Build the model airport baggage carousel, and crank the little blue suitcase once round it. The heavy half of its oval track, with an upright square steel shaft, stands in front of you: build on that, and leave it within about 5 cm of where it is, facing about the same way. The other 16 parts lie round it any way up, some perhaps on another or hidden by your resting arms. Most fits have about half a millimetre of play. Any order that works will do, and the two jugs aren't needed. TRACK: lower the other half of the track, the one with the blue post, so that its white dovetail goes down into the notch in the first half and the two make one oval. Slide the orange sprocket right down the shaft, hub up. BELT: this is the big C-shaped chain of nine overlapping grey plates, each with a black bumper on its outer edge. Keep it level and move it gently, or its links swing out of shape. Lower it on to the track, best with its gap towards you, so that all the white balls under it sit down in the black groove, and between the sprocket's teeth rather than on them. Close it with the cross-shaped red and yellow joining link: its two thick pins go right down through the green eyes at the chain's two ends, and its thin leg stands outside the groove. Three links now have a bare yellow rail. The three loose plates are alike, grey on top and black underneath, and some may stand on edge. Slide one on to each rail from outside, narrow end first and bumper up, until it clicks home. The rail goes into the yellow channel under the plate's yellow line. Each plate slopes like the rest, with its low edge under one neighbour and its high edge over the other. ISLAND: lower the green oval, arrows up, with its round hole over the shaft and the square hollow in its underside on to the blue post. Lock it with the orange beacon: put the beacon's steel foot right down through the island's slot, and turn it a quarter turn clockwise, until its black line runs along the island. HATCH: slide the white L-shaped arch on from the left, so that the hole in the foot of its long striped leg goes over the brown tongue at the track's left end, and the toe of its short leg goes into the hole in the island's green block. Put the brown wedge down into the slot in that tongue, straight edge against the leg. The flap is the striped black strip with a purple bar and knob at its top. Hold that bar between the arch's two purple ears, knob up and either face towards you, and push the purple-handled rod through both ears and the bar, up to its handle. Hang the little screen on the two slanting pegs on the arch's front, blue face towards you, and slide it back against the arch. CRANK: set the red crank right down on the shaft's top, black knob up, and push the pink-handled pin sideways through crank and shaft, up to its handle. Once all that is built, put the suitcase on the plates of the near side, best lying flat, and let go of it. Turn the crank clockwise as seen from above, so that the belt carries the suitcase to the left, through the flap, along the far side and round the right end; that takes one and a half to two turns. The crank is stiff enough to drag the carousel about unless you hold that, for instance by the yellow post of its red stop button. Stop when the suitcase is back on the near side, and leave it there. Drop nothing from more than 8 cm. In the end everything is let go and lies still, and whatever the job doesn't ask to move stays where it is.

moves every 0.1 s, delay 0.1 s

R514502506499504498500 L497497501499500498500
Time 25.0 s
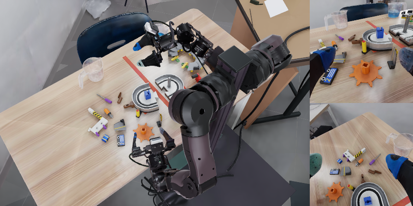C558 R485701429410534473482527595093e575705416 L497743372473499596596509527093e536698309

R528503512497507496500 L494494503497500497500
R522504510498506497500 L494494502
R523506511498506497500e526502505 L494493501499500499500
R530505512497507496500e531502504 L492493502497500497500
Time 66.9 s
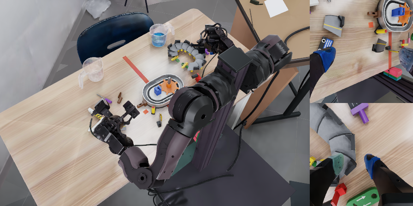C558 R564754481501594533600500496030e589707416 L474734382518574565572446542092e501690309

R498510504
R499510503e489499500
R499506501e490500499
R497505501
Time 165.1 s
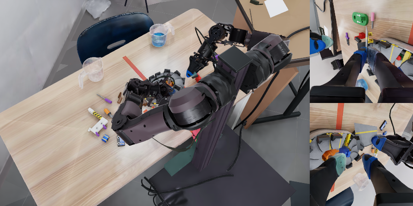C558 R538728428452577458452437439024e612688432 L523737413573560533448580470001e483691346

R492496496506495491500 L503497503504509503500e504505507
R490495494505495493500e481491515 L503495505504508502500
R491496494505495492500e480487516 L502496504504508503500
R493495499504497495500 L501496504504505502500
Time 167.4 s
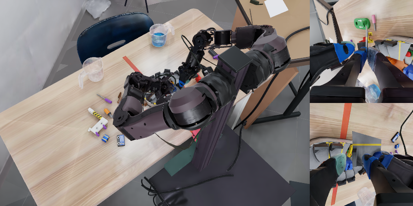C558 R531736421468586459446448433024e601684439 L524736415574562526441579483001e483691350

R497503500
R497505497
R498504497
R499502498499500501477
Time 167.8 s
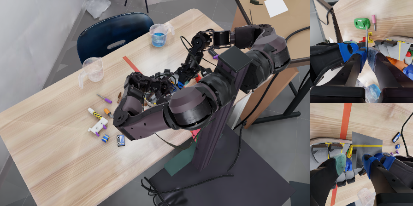C558 R530737421467586460447448433024e600684439 L524736415574562526441579483001e483691350

R500502499499500501477
R501502499499500500491
R501501499499500500495
R501501499500500500495
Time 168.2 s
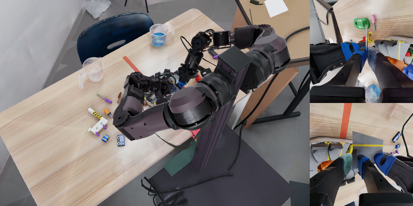C558 R530737421466586460447448433006e600684439 L524736415574562526441579483001e483691350

R500501499500500500495
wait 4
L500499500500499499514
L500499500500499499512
L499500499499500500508
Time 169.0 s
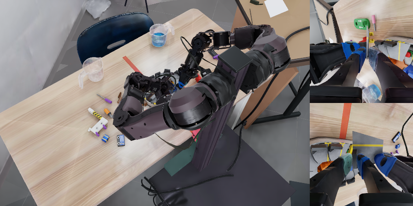C558 R530737421466585460447448433006e600684439 L524736415575561526441579482012e483691350

hold
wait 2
L495497499
L491493497
L487490497
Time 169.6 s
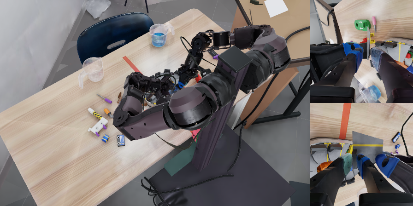C558 R530737421466585460447448433006e600684439 L523735414575561525442579482012e483691349

L485489496
L483487495
L481485495
L487490498
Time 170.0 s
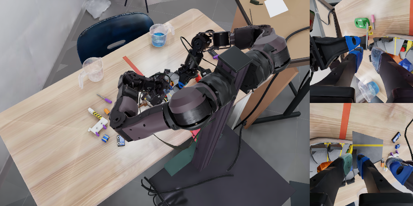C558 R530737421466585460447448433006e600684439 L517730412575561525442579481012e481688347

L494495500
L499498500
hold
hold
R498499502498503503495 L498499499503496497540
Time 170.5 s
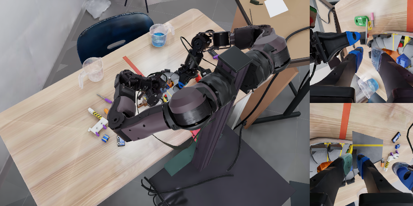C558 R530737421466585460447448433006e600684439 L516729412575562526441579482012e481687345

R495498505496505506495 L496499498505492494540
R494499506495506507495 L494502494504488490540
R495501507494507507495 L494503494505486488540
R496501505493508508495 L494504493505485488534
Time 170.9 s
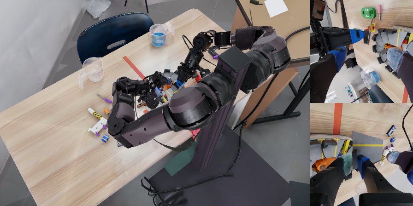C558 R527736422455578457449438440006e602685438 L514728412576549542454587482076e482688339

R496502506493509508495 L494505492504485488517
R498503504493510507495 L494504492503485488500
R498504503493511506495 L494504493503485488500
R499504502492511506495 L494504493503485489500
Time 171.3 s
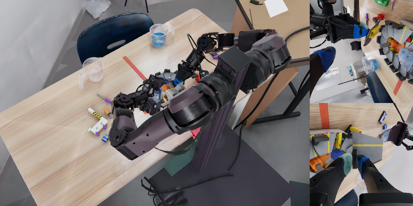C558 R525736423441568457450427453006e605687435 L512728410572532562474595482092e484689331

R499504502492511505495 L494505493503485488500
R500505502492511504495 L493505492502485488500
R499504501493511505495 L493506492501484488500
R499505501493512504495 L493505492501484488500
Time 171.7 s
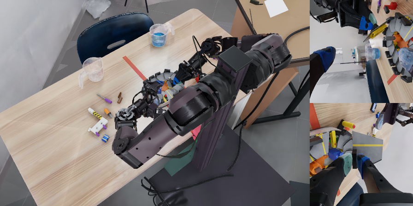C558 R523737424429558460451418469006e608689433 L509728408561516578493599485092e487690326

R500505500492512503495 L494505492501484487500
R500505499492512503495 L494504493500485487500
R500504499492512502495 L494505493500485487500e517508486
R500504497492512501495 L494504493500485488500e519509485
